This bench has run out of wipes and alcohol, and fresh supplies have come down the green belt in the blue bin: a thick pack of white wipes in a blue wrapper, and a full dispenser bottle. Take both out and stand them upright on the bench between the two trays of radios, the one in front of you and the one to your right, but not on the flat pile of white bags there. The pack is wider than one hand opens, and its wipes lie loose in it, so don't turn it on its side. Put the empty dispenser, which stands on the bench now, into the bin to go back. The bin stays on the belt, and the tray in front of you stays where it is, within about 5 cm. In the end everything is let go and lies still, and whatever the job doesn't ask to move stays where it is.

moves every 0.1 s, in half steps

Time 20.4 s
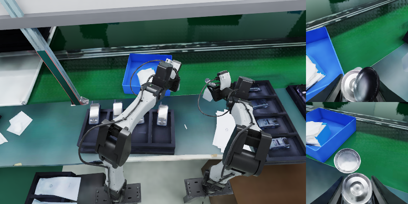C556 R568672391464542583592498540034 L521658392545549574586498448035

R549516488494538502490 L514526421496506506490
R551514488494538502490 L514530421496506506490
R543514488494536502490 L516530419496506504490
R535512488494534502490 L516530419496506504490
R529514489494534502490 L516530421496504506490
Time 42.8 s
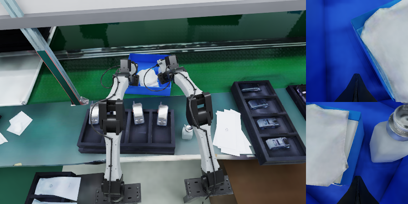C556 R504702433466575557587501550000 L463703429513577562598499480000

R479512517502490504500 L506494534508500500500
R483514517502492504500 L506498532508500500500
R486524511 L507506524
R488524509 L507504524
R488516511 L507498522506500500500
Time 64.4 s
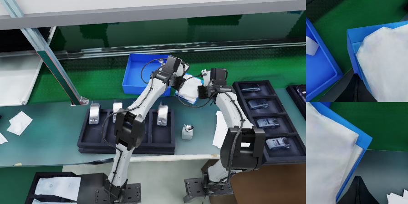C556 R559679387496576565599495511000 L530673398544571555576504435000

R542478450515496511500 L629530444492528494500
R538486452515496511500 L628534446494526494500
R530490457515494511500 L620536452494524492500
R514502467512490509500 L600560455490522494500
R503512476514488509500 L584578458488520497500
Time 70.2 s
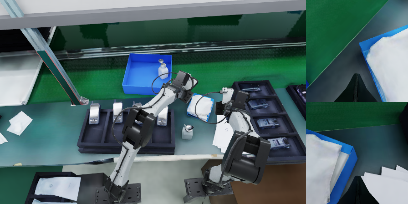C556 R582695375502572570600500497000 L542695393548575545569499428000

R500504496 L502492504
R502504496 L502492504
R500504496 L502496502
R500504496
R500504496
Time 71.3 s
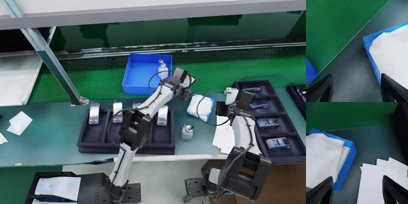C556 R581685367504571570600500494066 L537688391546577545571499429065

R511428481506504496505 L457368490514494491506
R510448492506504496500 L470408493510496494500
R508466500 L478436501508496494500
R506488508500500498500 L486464499506498496500
R504496510 L492476496504500498500
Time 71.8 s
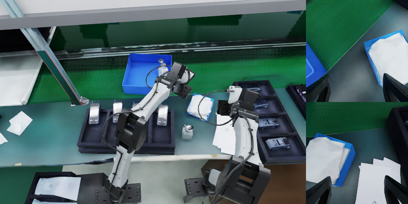C556 R582678365505570571600499493068 L535679390547575547571499430068

R503500512496498500500 L496482496
R503502512 L498488496502500498500
R503506514 L500492494
R501506512496498500500 L502498494498500500500
R499506514 L502504494
R499506514496496500500 L504508494
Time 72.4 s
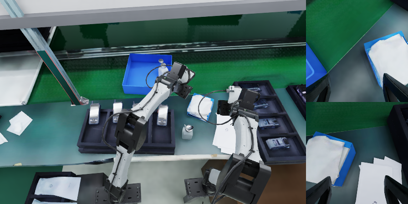C556 R582680366505571570600500493068 L535678391547574548571500430068

R499504514 L502508494
R499500514 L500508496
R499496512 L498510496
R499494512 L498510496
R499494512 L496510496
R499494512 L496510496
R499494512 L496510496
R499494512 L496510496
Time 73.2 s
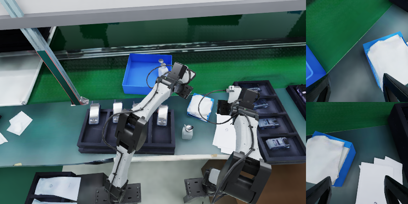C556 R582680366504572570600500493068 L536678390548574548571500430068

R496498510 L496510496
R496500506 L498510496
L496510496
L498510496
L498510496
L496510496
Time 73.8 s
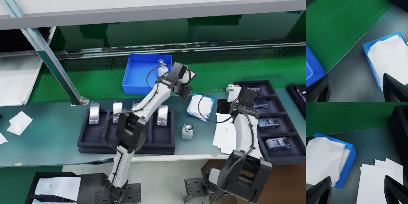C556 R581680367504572570600500494068 L536678390548574548571500430068

L496510496
L496510496
L498510496
L498510496
L498508496
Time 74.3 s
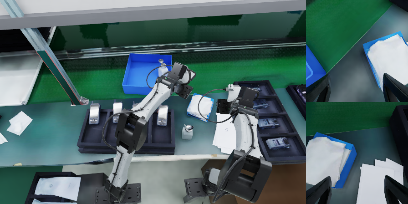C556 R581680367503572569600500495068 L536678390547574548571500430068

L498508496
L498508496
L498508496
L498508496
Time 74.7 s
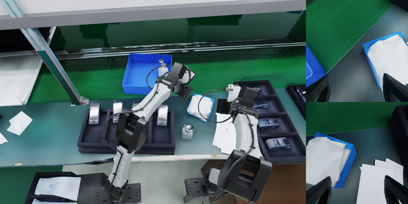C556 R581680367503572569600500495068 L536679390547574548571500430068

done
